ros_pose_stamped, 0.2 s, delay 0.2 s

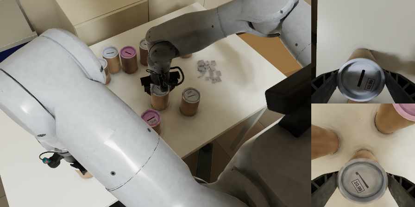R 459 -37 84, 0 0 -100, 34 94 0, 71. L 363 327 85, 0 0 -100, 99 17 0, 71. Camera 8 273 852, 46 -29 -84, -54 -84 0
right_pose: {position: {x: 0.4595, y: -0.0372, z: 0.0843}, orientation: {x: -0.174, y: -0.985, z: 0.002, w: 0.002}}
right_gripper: {position: 0.0711}
left_pose: {position: {x: 0.3630, y: 0.3272, z: 0.0848}, orientation: {x: -0.644, y: -0.765, z: 0.000, w: 0.001}}
left_gripper: {position: 0.0709}

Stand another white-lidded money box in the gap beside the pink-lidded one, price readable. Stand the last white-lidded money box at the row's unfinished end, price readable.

right_pose: {position: {x: 0.4585, y: -0.0378, z: 0.1040}, orientation: {x: -0.174, y: -0.985, z: 0.003, w: 0.003}}
right_gripper: {position: 0.0585}
left_pose: {position: {x: 0.3620, y: 0.3269, z: 0.1048}, orientation: {x: -0.644, y: -0.765, z: 0.001, w: 0.002}}
left_gripper: {position: 0.0578}
